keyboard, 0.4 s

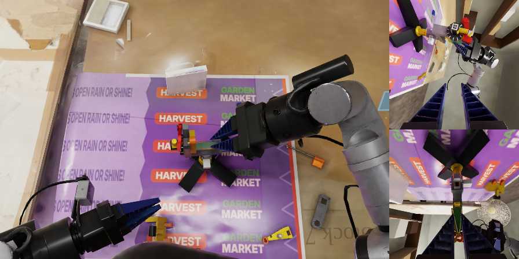R 47 687 220, -66 75 -2, 5 2 -100, 15. L -79 653 79, 87 16 46, 3 -96 27, 32. Camera 862, 0 94 34, 100 0 0

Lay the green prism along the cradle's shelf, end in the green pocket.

R> a2 x15
